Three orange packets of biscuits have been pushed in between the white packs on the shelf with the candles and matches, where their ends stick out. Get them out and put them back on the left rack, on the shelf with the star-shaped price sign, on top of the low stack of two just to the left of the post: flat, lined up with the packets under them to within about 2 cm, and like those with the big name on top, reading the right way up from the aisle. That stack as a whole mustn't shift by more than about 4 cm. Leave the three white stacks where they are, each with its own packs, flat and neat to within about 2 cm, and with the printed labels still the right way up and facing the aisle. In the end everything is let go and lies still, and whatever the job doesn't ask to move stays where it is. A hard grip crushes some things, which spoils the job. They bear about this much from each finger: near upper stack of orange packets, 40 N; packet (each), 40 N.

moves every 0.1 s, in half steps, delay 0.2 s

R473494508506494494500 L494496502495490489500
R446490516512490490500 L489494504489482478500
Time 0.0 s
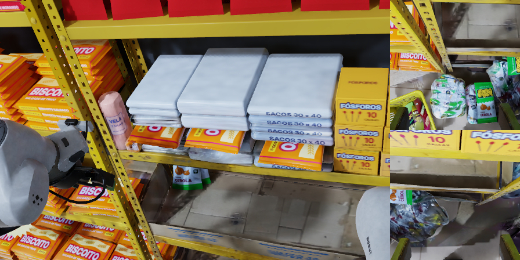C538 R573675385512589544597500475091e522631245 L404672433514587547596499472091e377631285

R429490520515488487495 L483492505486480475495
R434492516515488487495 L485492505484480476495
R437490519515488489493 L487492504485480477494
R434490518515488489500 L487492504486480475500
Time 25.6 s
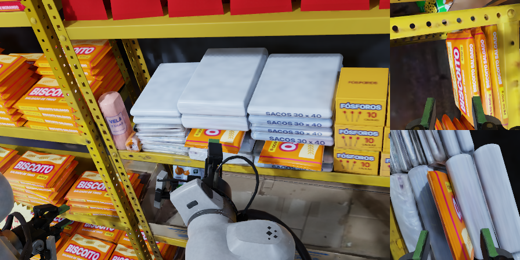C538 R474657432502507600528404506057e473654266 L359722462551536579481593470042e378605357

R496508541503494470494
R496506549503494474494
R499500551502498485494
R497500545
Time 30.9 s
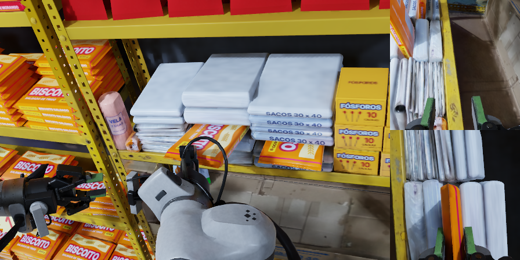C538 R465649422499523597512403523023e500630257 L406677439598516514486598484042e380604336

R490498474504500499490 L539460484501520496500
R490498476 L544454478502522493500
R491498478 L541458483502520493500
R490498474504500501490e507522475 L541462483500518494500
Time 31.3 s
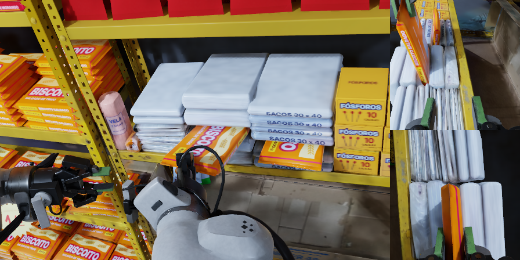C538 R463649418499522598511403522023e502632253 L414669434599511498488598487042e380604337

R489500472e504526472 L547462477500522492500
R490500476 L543468485500518494500
R490504474503500497490 L540478488500516494500
R489508470505500496490 L542482479502518493500
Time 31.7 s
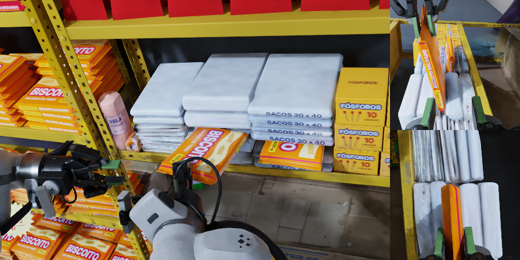C538 R461650412499520598511403520023e504637248 L425660429598507481491599488042e380604339

R487512464507500496490 L554486477502520493500
R488512468507500496490 L546494486500516494500
R492506480 L532498488500512494500
R495500483506500498490 L524496490501508496500
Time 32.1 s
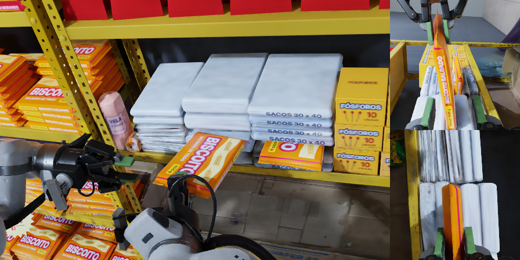C538 R459653406499517599508402517023e505642243 L434658425595503468494599489042e381604342

R494500481508500498490 L521496494501506498500
R494504479508500498490 L517498495501504498500
R495502483506502498490 L513498496501504498500
R496500489504502499490 L513498496
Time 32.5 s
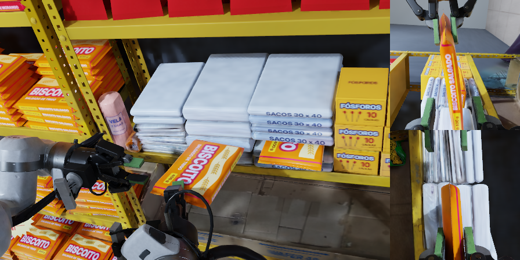C538 R457654403499514599506401514023e505646240 L437658423593501464495599489042e382604344

R494498487506500498490 L515498495501504498500
R493498485506500498490 L514498498501504498500
R496500489506500498490 L514498498
R500498494 L506498500
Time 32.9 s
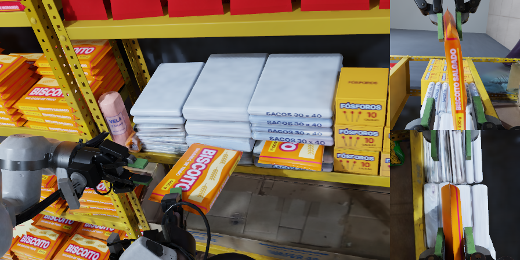C538 R456655401499511599505401511023e506650238 L440657422592500461495599490042e382604345

R501496498
R500494500
R498494501
R500494500
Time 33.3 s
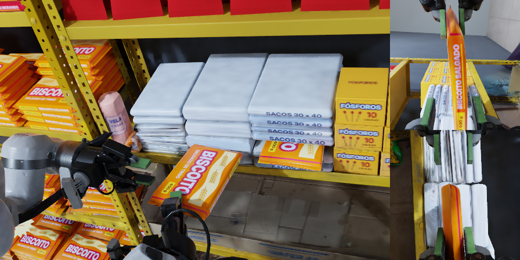C538 R456656399499510599504401510023e506652236 L441657422592500460496599490042e382604345

R500494500
R500494500
R500496500
hold
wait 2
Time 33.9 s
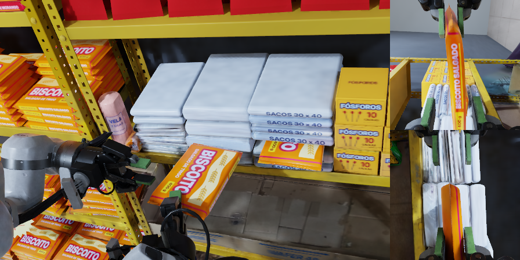C538 R456655399499509600504401509023e506653236 L441657422592500460496599490042e383604345

L526502490499506498500
L551506482499512498500
L568508477499514498500
L562510483500510500500
L552504478
L551502474
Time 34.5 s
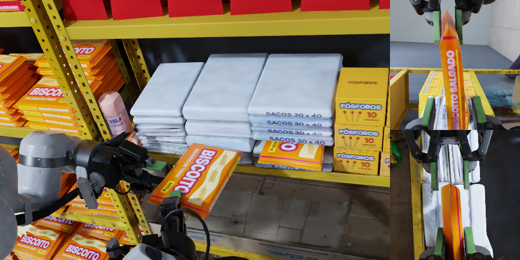C538 R456655399499509600504401509023e506653236 L452658417588499453496599490042e384603346

L533498479500500500495
L518498490500500500495
L502500501500500500460
L501500502500500500464
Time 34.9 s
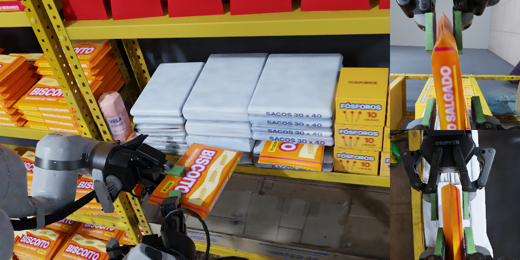C538 R456655399499509600504401509023e506653236 L460658413588499452496599491037e384603343

L501500502500500500468
L500504500501500502477
R498498501500500500533 L500504500501500502478
R498498501500500500533 L500504500501500502478
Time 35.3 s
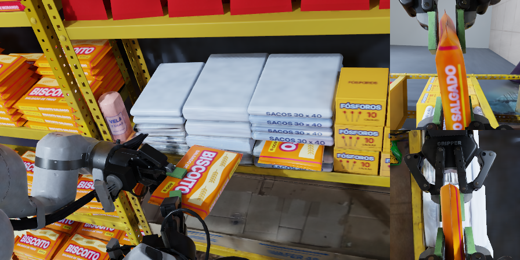C538 R456656399499509600504401509023e506653236 L460658413588498452497600491023e384603343

R498498501500500500533
R500502500500500500524
R509506495498500501515 L473494508499496498490
R519508492498500501506 L445492517499490498490
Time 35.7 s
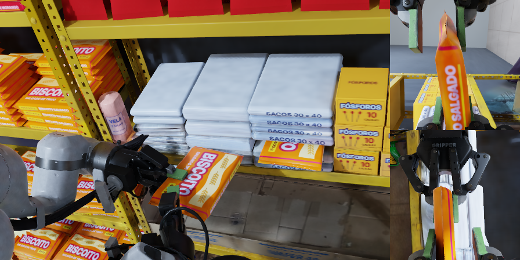C538 R456654399499509600504400509050e506653236 L460659413588500452495599491023e383603343

R523504487 L424496517500488500490
R523504487 L428498512501488502490
R522504491 L438504509501486502490
R521504494500502500500 L435510507501484502490
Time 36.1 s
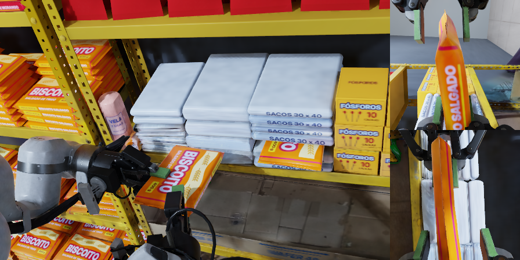C538 R459655398499509600505401509056e509653235 L447659417592500460496599491023e382604341

R535506498502506506500 L435520501502482501490
R549508502502512512500 L437524498502482501490
R559510507503514516500e504514493 L439526500502480501490
R555510510503516518500 L439524500503480503490
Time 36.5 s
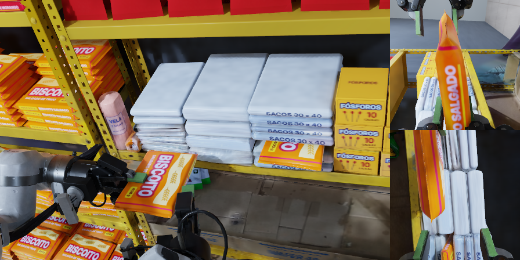C538 R465655397502509600508401508056e511655233 L436663419596502470495600491023e380604336

R555510510503516518500 L438526502501478504490
R558510512503516518500 L440526502501478504490
R558512512503516518500 L439526506502478501490
R558512512503516518500 L440526508503478503490
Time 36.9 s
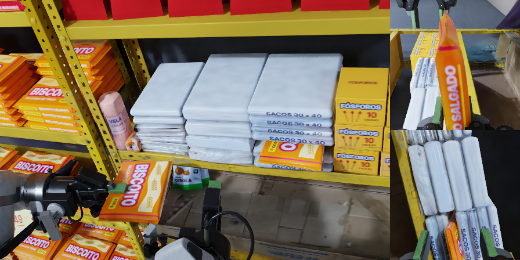C538 R477656400512507599521402504056e510658232 L423669420599505486494599492023e380605331

R556510512503516518500 L439526512503476503490
R556510512503516518500 L441526512501476504490
R556512512503516518500 L443526511501476504490
R552510513503516518500 L441528514501476504490
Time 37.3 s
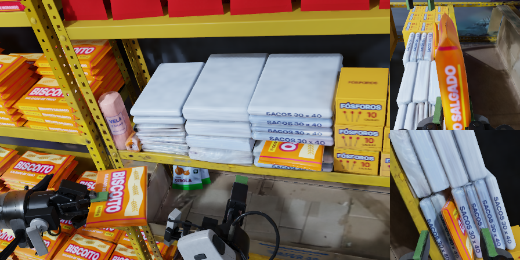C538 R490658402524507597536407498056e506661233 L408675423600508506492599492023e380606328

R554510513503516518500e483492512 L440526516503476503490
R555510515503516518500e479488515 L441526518503476503490
R556512518504518520500 L441528520501476504490
R557512522503520522500 L444528521501476504490
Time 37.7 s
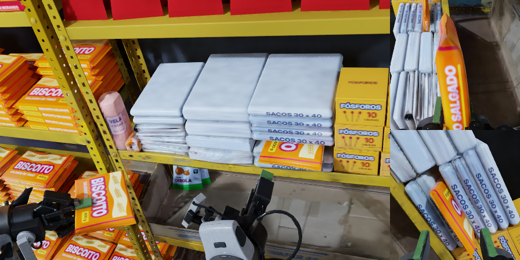C538 R500659405534508594546412491056e502662235 L397681426597511522491599492023e380606326

R556510525503520522500 L442526522501474504490
R551510524502518520500 L442526524499474504490
R529508512502510512500 L442526524501474502490
R506506505 L443526526501474502490
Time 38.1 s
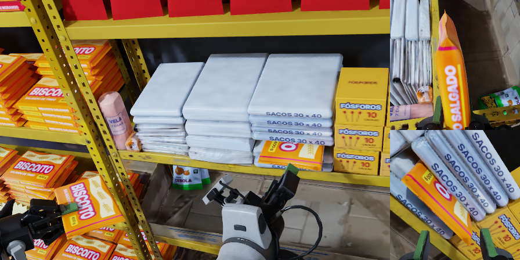C538 R512660409545511589557420481056e496660239 L385687430591515539488599490023e380606327

R493506498 L444530528501474504490
R499506498e510488497 L444526528499474504490
R502506499e510486499 L444526528499474504490
R500506500 L442526528499474504490
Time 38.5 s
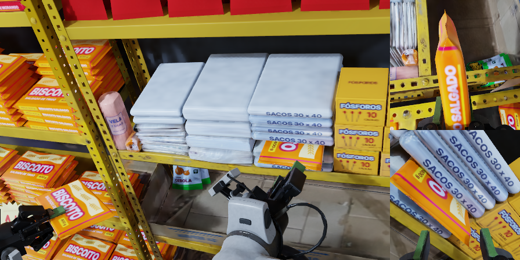C538 R514660410547512588559422479056e493659241 L373693436581518556487598487023e380605330

L444526530499474502490
L445526532501474502490
L448524528501476504490
L458520526499480504490
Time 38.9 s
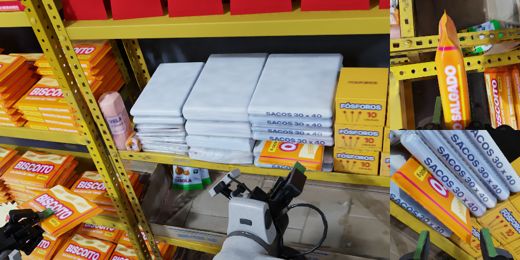C538 R514661410547512588559422479056e494657241 L359700442567521571487598483023e379605333

L467514523499484502490
L483506514500492500490
L485506511500494500490
Re508488500 L483504512501492502490
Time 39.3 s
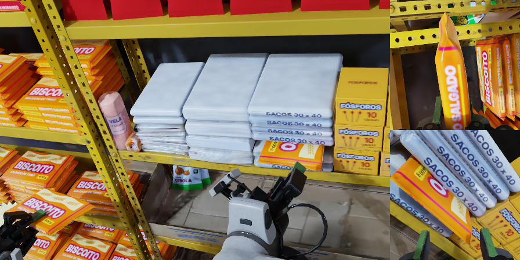C538 R514661410547512587559422479056e494657241 L352704446558523578487597481023e378605337

Re508486500 L481506512501492502490
L488506510500494500490
L488504510500494500490
L486502510502494501490
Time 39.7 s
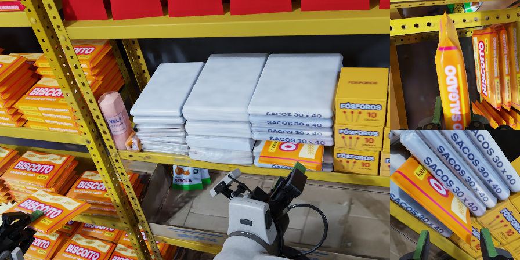C538 R514661410547512587559422479056e495656241 L349706447554524581487597480023e378604338

L488502510501494502490
L488504510
L494502506
L497498505
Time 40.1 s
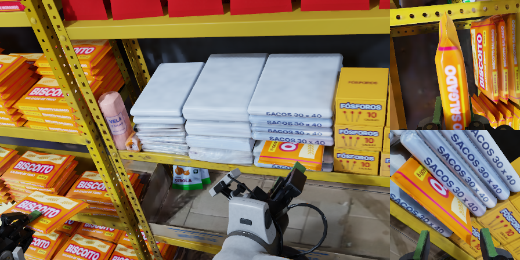C538 R514661410547512587559422479056e495656241 L346707449550525583487597479023e377604340

hold
L501494502
L501496502
L501496502
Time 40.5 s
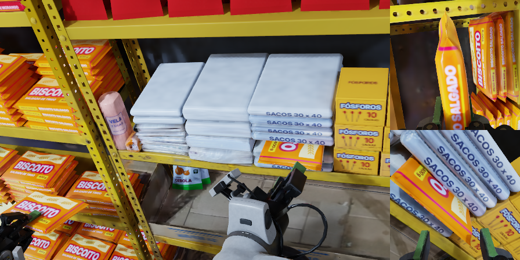C538 R514661410547512587559422479056e495656241 L346707449550525583487597479023e377604341

hold
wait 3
L508504525498490501490
L518508551496482501490
L529514566494480502490
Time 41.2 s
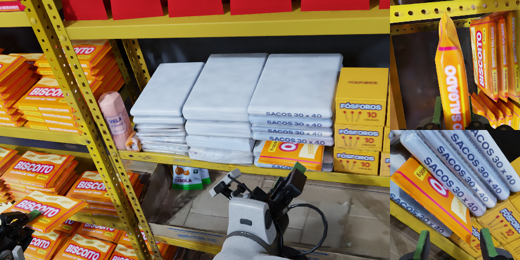C538 R514661410547512587559422479056e495656241 L346707451548524584488597479023e378604341

L526512565494482502490
L517510562496482501490
L519512563496486501490
L520512565496490501490
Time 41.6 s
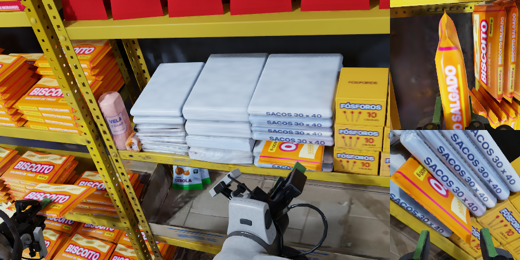C538 R514661410547512587559422479056e495656241 L351708462538527588491596475023e379604343

L516510566496494501490
L516504566
L517506564
L516506564
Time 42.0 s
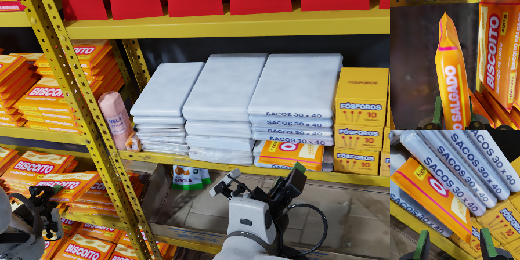C538 R514661410547512587559422479056e495656241 L356710477533529590492596472023e380604353

L518506566
L518506566
L517508564
L523510554
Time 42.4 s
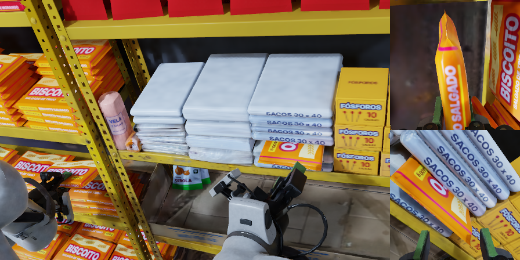C538 R514661410547512587559422479056e495656241 L359710489533529590492596472023e382606362

L528514544
L541524519
L549532502
L536546495
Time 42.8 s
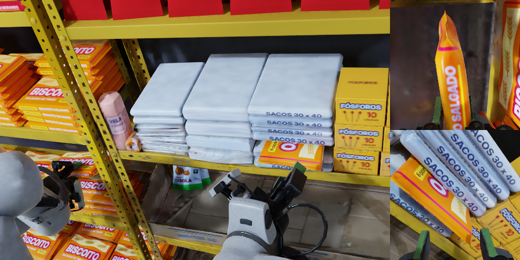C538 R514661410547512587559422479056e495656241 L366712499533529590492596472023e385608371

L518554499
L500566506
L500570506
L497548505
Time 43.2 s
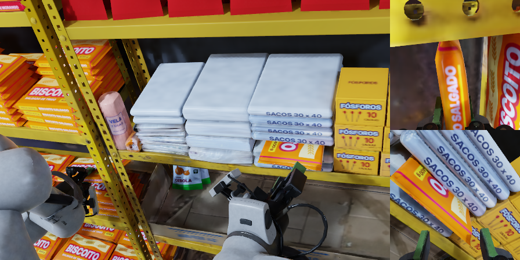C538 R514661410547512587559422479056e495656241 L371723498532529590492596472023e386610377

L498526501
L498512499
L498518499
L499516498
